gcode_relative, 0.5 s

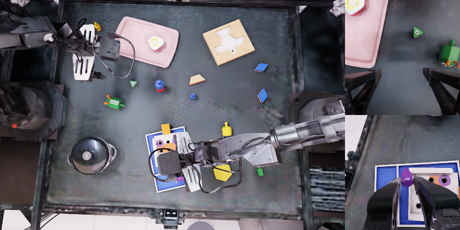R -160 20 81, -25 66 -71, 96 25 -10, 16. L 143 228 90, 5 -25 -97, -100 3 -6, 69. Camera -104 4 708, 15 1 -99, 4 -100 0

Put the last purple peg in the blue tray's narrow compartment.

T1 G91 G1 X-27.8 Y-10.9 Z-22.4 A11.9 B-0.4 C-1.1 S0.9
